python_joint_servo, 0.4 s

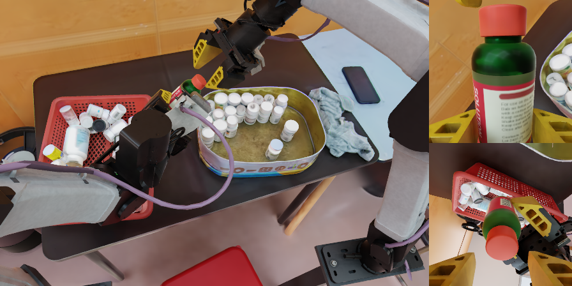R joints 29 115 113 -70 -36 101, 338 -9 228, -7 64 -77, -92 -34 -20, 42. L joints -48 90 30 47 -25 30, 326 50 158, 90 -38 -21, -43 -70 -57, 39. Camera -59 78 640, 50 -16 -85, -17 -98 8
right.servo_j([0.508, 1.999, 1.971, -1.225, -0.632, 1.758])
right.gripper.move(0.042)
left.servo_j([-0.838, 1.569, 0.516, 0.815, -0.431, 0.522])
left.gripper.move(0.039)

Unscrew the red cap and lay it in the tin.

right.servo_j([0.528, 2.002, 1.913, -1.149, -0.625, 1.785])
right.gripper.move(0.043)
left.servo_j([-0.838, 1.569, 0.516, 0.812, -0.431, 0.522])
left.gripper.move(0.025)
